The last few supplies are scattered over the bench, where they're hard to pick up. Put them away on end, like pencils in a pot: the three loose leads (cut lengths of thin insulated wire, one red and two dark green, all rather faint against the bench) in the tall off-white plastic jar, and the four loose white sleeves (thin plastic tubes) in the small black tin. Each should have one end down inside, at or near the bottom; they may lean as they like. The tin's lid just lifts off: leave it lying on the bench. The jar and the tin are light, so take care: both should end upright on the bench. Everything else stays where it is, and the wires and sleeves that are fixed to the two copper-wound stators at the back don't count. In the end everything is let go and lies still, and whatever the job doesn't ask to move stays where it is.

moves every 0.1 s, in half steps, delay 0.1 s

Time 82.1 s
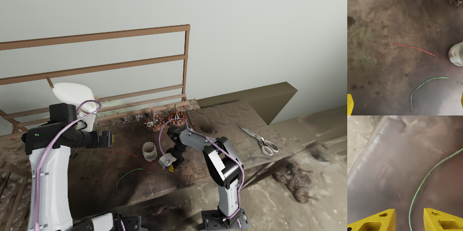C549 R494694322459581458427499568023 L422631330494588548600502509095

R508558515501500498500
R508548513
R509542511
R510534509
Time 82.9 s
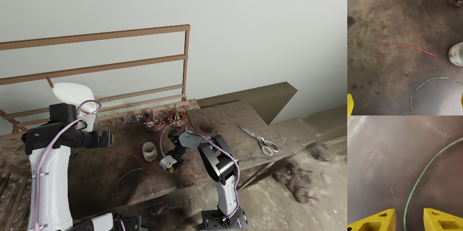C549 R494703324459581459426497568023 L422631330494588548600502509095

R509532503497502495500
R510526501497502495500
R510522501497502495500
R510520501497502495500
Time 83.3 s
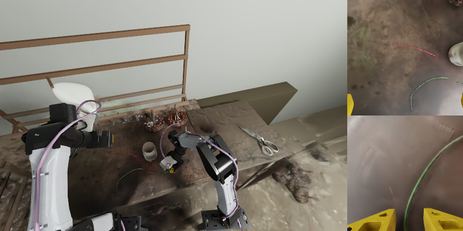C549 R494705324459581459426497567023 L422631330494588548600502509095

R510520501496502494500
R510518501496502494500
R510516501496502494500
R508508503
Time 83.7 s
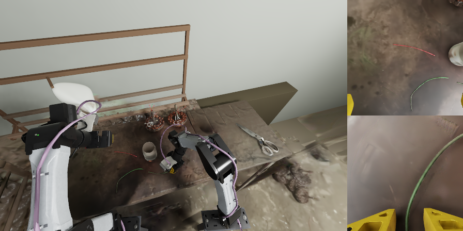C549 R494706324459581458426498568023 L422631330494588548600502509095

R506508502
R506508502
R506508502
R506508502
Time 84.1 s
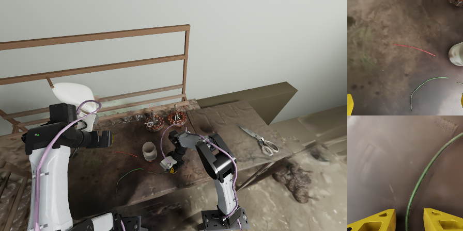C549 R495706324459581458427499568023 L422631330494588548600502509095

R506508502
R506508502
R506508502501500496477
R506508502501500496477
R503508505503500497493
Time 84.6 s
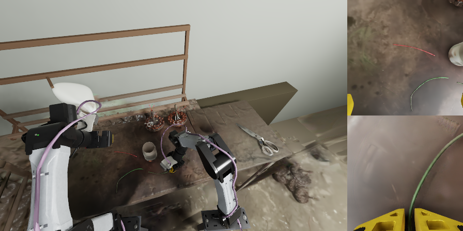C549 R495706324459580457427500568006 L422631330494588548600502509095

R501508503
R501508503
R501508503
R497494497
R492480493
R475438479497512495498
R461398470492524493498
R448362466482542492498
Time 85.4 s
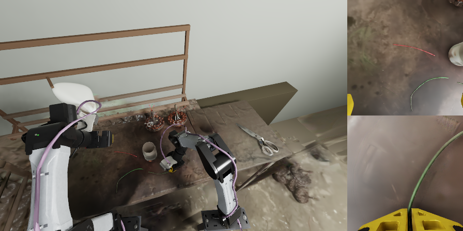C549 R494704322461581457430505571003 L422631330494588548600502509095

R440338472477556494498
R442342479466568493498
R444352477456574494498
R446364478449574494498
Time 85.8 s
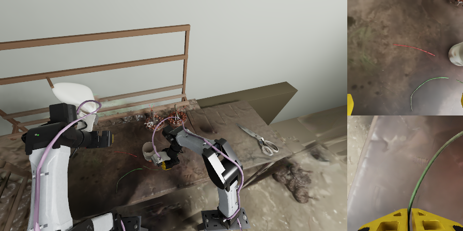C549 R487688322456581461448513585003 L422631330494588548600502509095

R448368479447574495498
R451368484446574497498
R450366486446572497498
R453368489444572498498
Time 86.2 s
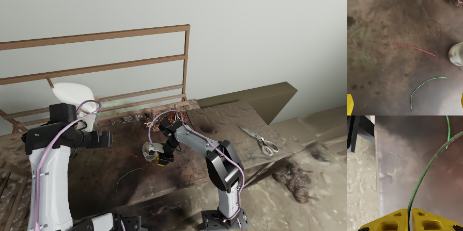C549 R481676322449577461484536592003 L422631330494588548600502509095

R453370491441570500498
R456378494439566499498
R457382496437564500498
R459390503435562500498
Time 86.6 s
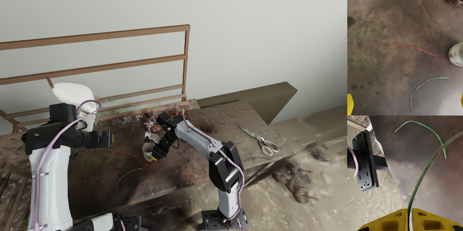C549 R475662325439570463522559578003 L422631330494588548600502509095

R462404506431562498498
R464416513427558497498
R468422519427556497498
R472424527427554497498
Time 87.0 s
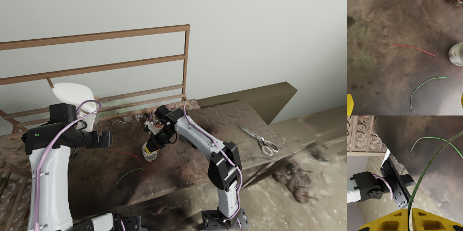C549 R471654327433564463543575551003 L422631330494588548600502509095

R474426527425552498498
R479430533425550498498
R482436536423548498498
R488448542425542498498
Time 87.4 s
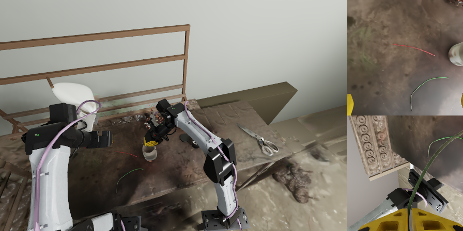C549 R468648336425555463558581504003 L422631330494588548600502509095

R494456544429538500498
R499466540439530501498
R504472533450522505498
R501468515466512508498
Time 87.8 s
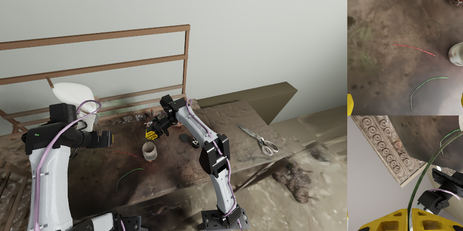C549 R469649345421549462560573468003 L422631330494588548600502509095

R499464502478506510498
R494458492489500513498
R493456489496498513498
R490458491498498514498
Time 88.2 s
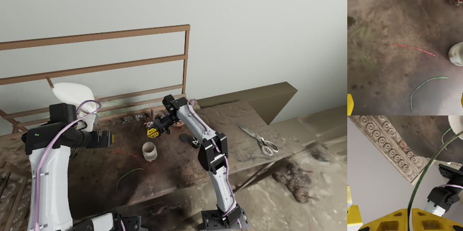C549 R470650346421547461560569459003 L422631330494588548600502509095

R492460491499498515498
R492464491499498515498
R492464493500498513498
R494468494503498511498
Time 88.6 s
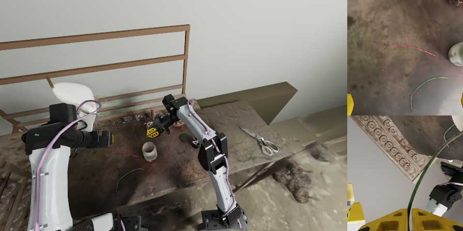C549 R470649346420545461559569458003 L422631330494588548600502509095

R493472496503498509498
R497478497504498508498
R499482497504498506498
R501488498
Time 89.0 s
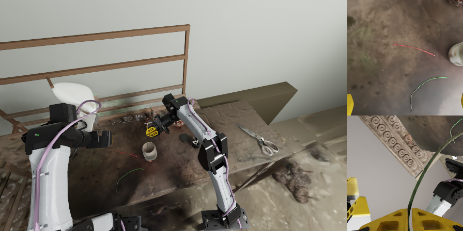C549 R469646346418542460557570458003 L422631330494588548600502509095

R501492498
R501496498
R501496498
hold
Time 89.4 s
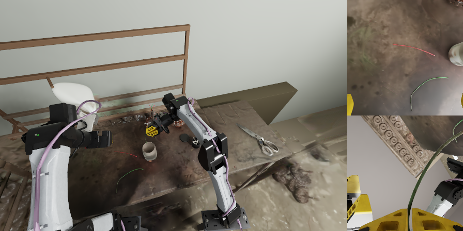C549 R469645346418541460556571458003 L422631330494588548600502509095

hold
R505528497
R508556494503502499498
R508582494
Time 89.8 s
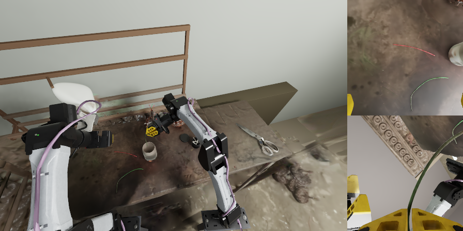C549 R469649344418541459557571458003 L422631330494588548600502509095

R502586501
R496576511509500503498
R496552511509500503498
R497542509509500503498
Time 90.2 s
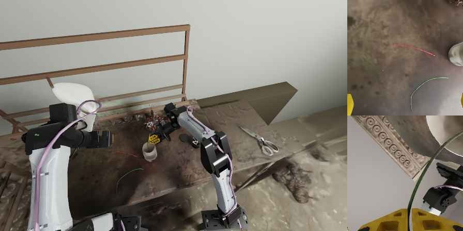C549 R470660343419541459557570458003 L422631330494588548600502509095

R497546508506502502498
R501550504
R501544504
R501532504
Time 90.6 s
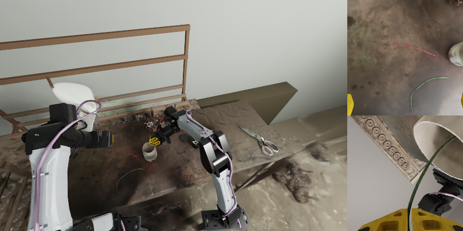C549 R470667344418541460556572459003 L422631330494588548600502509095

R501530504
R501530503
R502530501
R504532501
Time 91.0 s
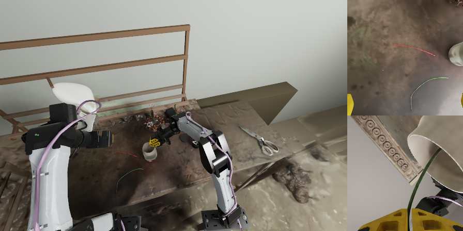C549 R470669344418541460555573461003 L422631330494588548600502509095

R504530501
R504526501
R504524501
R504522499496502494498
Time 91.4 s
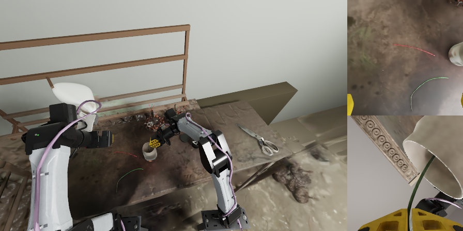C549 R470670344418541461555574461003 L422631330494588548600502509095

R504522499496502494498
R504522499496502494498
R504520499496502494498
R502516501
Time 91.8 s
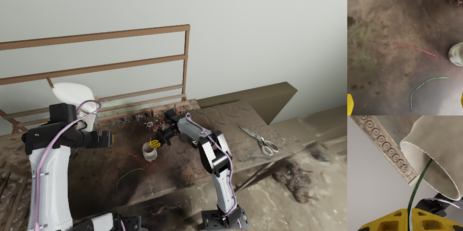C549 R470671344418541460555573460003 L422631330494588548600502509095

R501512503
R501512503
R501512503
R501510503
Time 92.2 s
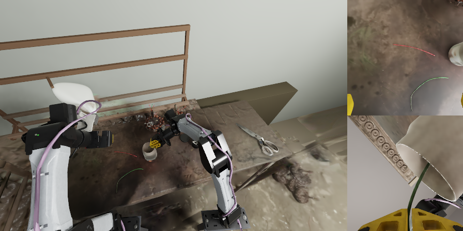C549 R470672344418542461556572460003 L422631330494588548600502509095

R499508502
R500508500
R500506500
hold
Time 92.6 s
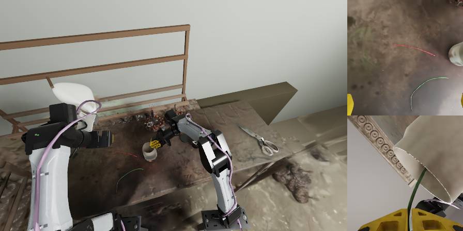C549 R470672344418542461556572459003 L422631330494588548600502509095

hold
hold
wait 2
R500498500499498502521
R500498500499500502521
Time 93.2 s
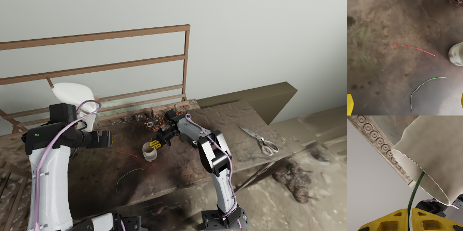C549 R470673344418542461557572459005 L422631330494588548600502509095

R500496500501500503515
R498492499
R498492499
R499494497
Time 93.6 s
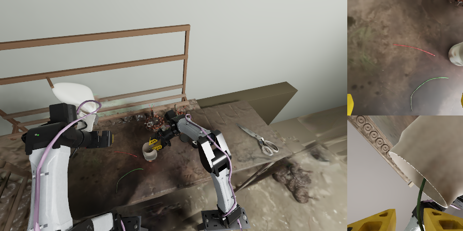C549 R470673344418542461557572459023 L422631330494588548600502509095

R499494497
R501492498
R498490499
R498490499
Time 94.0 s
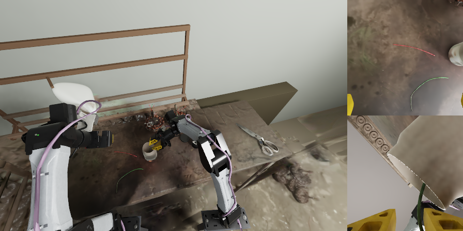C549 R470674344418542461557572459023 L422631330494588548600502509095

R498490499
R501490498
R501490498
R501490498
R501490498
R501492498
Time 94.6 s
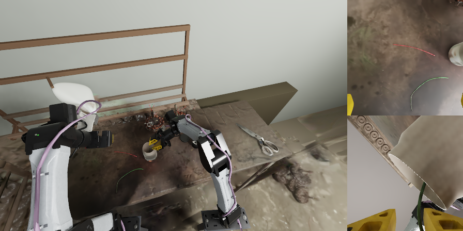C549 R470674344418542461556572459023 L422631330494588548600502509095

R501492498
R501494498
hold
hold
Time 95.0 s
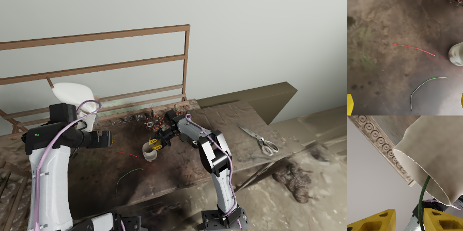C549 R470673344418541461556573460023 L422631330494588548600502509095

R513498506499498497500 L500500500500500500460
R524494510 L500500500500500500460
R555472518510500495500 L500500500500500500460
R579460522520502492500 L500500500500500500468
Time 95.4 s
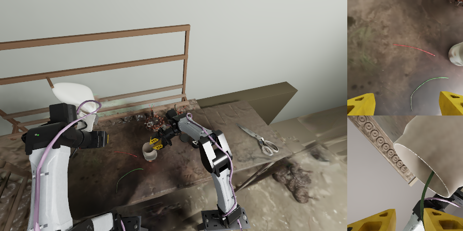C549 R472671345418542461556572460023 L422631330494588548600502509051

R600450510539504485500 L500500500500500500477
R608438498556506478500 L500500500500500500493
R613438485566504473500
R616450486566506465500
